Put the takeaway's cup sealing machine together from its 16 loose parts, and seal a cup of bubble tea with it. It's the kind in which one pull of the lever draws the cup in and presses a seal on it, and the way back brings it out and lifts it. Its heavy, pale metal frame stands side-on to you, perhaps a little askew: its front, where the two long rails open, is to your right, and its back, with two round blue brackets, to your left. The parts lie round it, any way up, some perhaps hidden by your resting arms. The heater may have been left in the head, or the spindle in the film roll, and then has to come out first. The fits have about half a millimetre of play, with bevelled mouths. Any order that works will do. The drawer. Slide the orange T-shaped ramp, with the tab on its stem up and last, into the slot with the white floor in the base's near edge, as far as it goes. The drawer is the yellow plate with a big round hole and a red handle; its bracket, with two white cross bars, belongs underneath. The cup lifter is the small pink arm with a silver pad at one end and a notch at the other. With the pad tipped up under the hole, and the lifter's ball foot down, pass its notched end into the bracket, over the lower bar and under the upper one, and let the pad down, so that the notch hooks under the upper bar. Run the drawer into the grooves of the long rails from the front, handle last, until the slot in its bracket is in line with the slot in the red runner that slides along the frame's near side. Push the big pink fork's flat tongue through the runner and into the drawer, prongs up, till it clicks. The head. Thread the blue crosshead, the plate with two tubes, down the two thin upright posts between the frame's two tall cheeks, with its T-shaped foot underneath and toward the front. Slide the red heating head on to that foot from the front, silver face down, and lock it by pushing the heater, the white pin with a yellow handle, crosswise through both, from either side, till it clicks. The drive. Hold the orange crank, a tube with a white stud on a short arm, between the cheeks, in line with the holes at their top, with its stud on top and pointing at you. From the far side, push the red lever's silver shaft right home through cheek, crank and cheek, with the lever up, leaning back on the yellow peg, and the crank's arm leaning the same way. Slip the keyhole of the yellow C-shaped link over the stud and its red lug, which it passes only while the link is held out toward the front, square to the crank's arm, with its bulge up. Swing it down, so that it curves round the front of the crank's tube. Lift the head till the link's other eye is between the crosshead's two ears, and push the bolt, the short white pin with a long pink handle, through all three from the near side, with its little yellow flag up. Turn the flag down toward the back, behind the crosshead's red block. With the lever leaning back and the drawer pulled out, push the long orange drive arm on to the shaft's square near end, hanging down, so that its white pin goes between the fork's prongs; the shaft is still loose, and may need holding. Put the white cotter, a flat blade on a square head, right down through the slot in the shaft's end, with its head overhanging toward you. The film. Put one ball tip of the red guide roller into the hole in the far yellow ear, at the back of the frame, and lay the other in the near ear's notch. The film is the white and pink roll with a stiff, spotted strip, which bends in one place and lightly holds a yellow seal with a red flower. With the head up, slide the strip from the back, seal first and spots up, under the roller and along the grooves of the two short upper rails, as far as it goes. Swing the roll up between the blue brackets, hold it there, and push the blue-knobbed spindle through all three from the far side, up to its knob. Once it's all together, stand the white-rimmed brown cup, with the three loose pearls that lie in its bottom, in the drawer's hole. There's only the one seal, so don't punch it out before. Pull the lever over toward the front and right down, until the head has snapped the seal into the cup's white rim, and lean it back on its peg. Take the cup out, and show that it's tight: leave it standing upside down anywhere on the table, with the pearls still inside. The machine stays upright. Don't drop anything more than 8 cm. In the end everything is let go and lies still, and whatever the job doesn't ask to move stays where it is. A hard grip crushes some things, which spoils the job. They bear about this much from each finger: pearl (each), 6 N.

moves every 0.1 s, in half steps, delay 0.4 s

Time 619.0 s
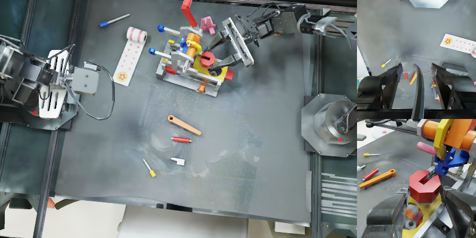C579 R524700335413524457455498589042 L441671298523597497508501600048

R486510499
R490512499
R494512501
R496512498
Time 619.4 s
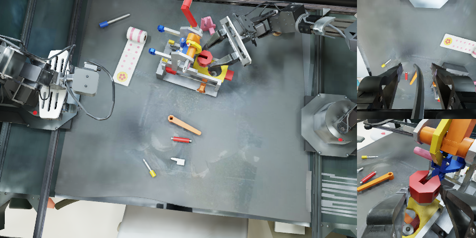C579 R522699335412523458456497590042 L441671298523597497508501600048

R496510498
R496510498
R498512498
R498512498
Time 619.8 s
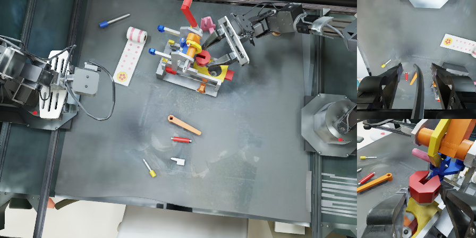C579 R521699335412523458456497590042 L441672298523597497508501600048

R498508498
R498506498
R498506498
R498506498
R498506498
R498506498
R498506498
R498506500
R500504500
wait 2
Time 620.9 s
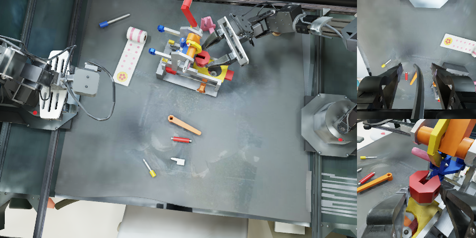C579 R521700335412523458456498590042 L441672298523597498508501600048

R496502500
R492502503
R488502505
R488502503
R488502503
R486502503
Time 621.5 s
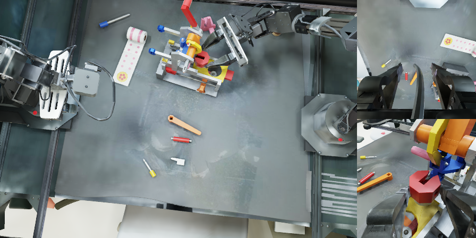C579 R520700335412524458456498590042 L441672298523597498508501600048

R486500505
R488498505
R488500505
R488500505
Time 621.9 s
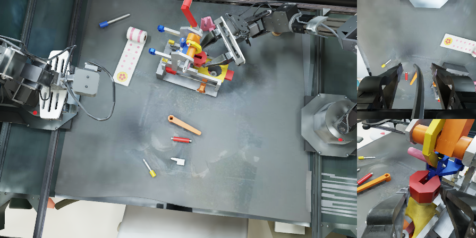C579 R518701336413524458456499590042 L441672298523597498508501600048

R488498505
R488498505
R488500503
R486498505
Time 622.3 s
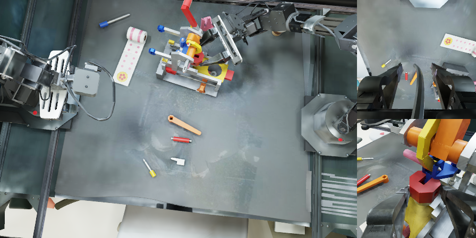C579 R516700337412523458456499590042 L441672298523597498508501600048

R486500503
R488500505
R492498503
R496500500
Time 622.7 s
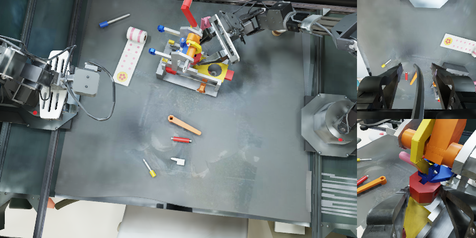C579 R514700338413523458456499590042 L441672298523597498508501600048

hold
R496498502
R496498502
R496498502
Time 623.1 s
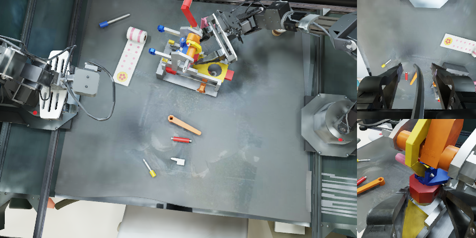C579 R513700338413524458456499590042 L441672298523597497508501600048

R500500500
hold
hold
hold
R500502500500500500514
R500500500500500500514
R500502498500500500512
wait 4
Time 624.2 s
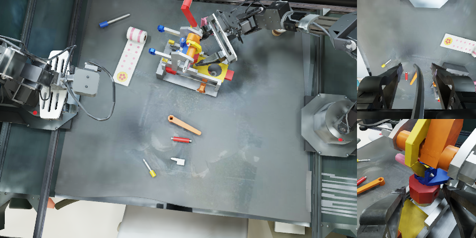C579 R513700338413523458456499590054 L441672298523597497508501600048

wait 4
R513496505
R525494514
R538490516
R543484524500502500500
R552474515491502489483
R559470502481502476483
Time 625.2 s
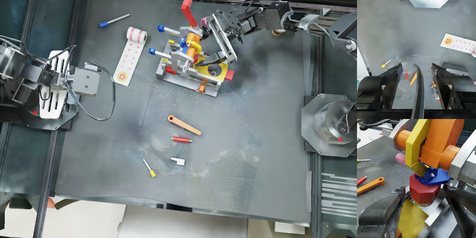C579 R514701337413524456455499589054 L441672298523597497508501600048

R559468488477502468490
R557470482478500466500
R552474473480500466500
R547478469482500464500
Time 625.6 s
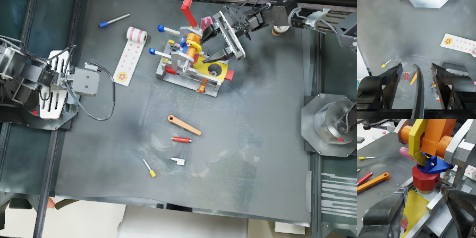C579 R521699339415527455456509589039 L441672298523597497508501600048

R541480464486498461500
R536482456486498461500
R529484447490496461500
R522484441492494461500
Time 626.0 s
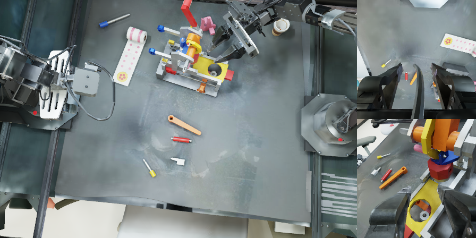C579 R530695334422539450461532586037 L441671298523597497508501600048

R516490436496492458500
R512490437498492458500
R506488435502492460500
R501488434506492461500
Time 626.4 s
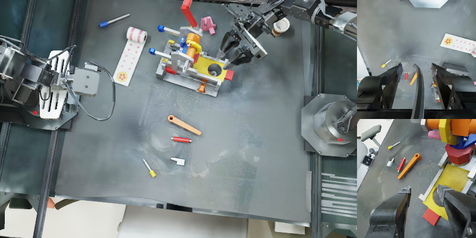C579 R535693326435552445471549582037 L441671298523597497508501600048

R497492432510492461500
R493494428512492461500
R489496427514492462500
R482496425519494466500
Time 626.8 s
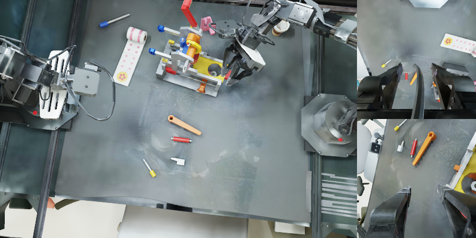C579 R537692313454566441483558579037 L441671298523597497508501600048

R485496453514494478500
R481502454516496480500
R479508450520500476500
R479508452518498482500
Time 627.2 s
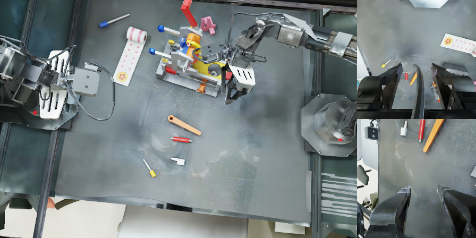C579 R536692299475579445496556583037 L441671298523597497508501600048

R474510444520496484500
R468512445524502481500
R469512451522502484500
R466512445525502487500
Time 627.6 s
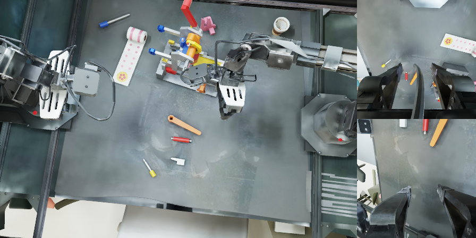C579 R534693288488587452501549587037 L441671298523597497508501600048

R462514445529508489500
R463514451525508493500
R459516448528508495500
R453516448530514499500
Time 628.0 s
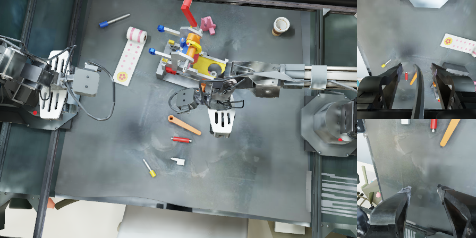C579 R530695279498593464509536593037 L441671298523597497508501600048

R457516454526512499500
R455516452526514503500
R447520455529520507500
R454514464523516508500
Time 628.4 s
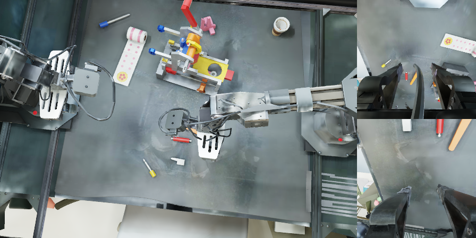C579 R524699268502598479519520596037 L441671298523597497508501600048

R452516463523516510500
R444520461525522514500
R455512474519516512500
R455514470520516514500
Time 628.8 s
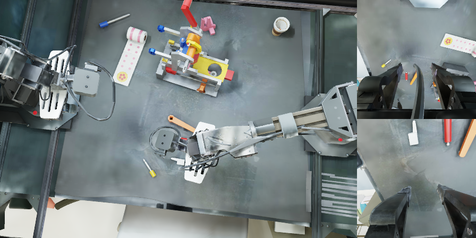C579 R518703259501600494529506596037 L441671298523597497508501600048

R445516473522526520500
R437524472523530524500
R436522468523530526500
R435522474521530528500
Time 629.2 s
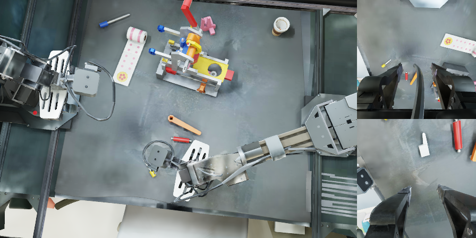C579 R512708252496600506540496591037 L441671298523597497508501600048

R438522480519530528500
R453508491512518521500
R457504494510516521500
R456502498510520521500
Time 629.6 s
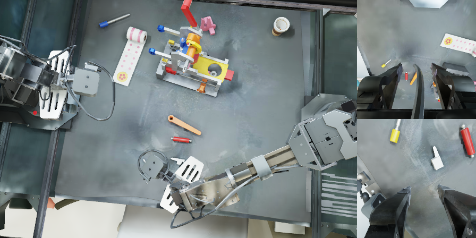C579 R503715246488597521559490580037 L441671298523597497508501600048

R458506498510520521500
R470496497508510517500
R472494501506510516500
R470492499506510516500
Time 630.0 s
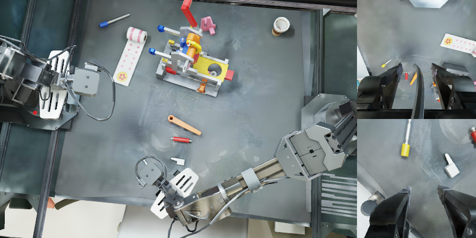C579 R496719244482594529570492571037 L441671298523597497508501600048

R472492501506510516500
R476490500506508516500
R476490500503506514500
R474490501503506514500
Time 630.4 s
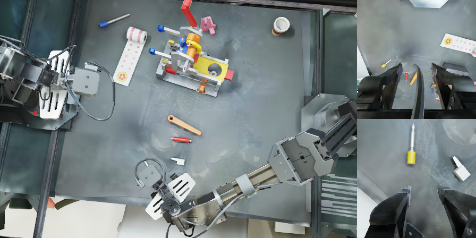C579 R493722243479592534576494565037 L441671298523597497508501600048

R474490501503506514500
R478486502503506512500
R484484500503502510500
R486480501503500508500
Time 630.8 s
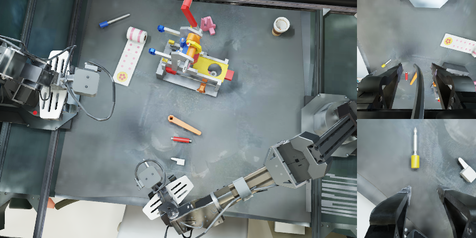C579 R491724243477590537580496561037 L441671298523597497508501600048

R486480501501500508500
R486480503501500508500
R486480501501500508500
R488478503501500508500
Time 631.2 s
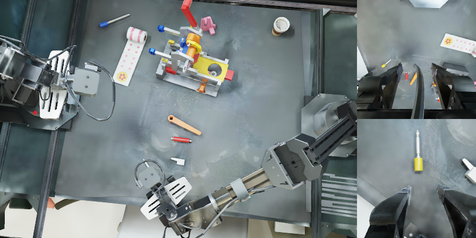C579 R490725243476589538581497559037 L441671298523597497508501600048

R488480503503500508500
R488480505503500506500
R490480503503500506500
R488480503501500506500
R488480501501500508500
R488480501501500508500
R488480501501500506500
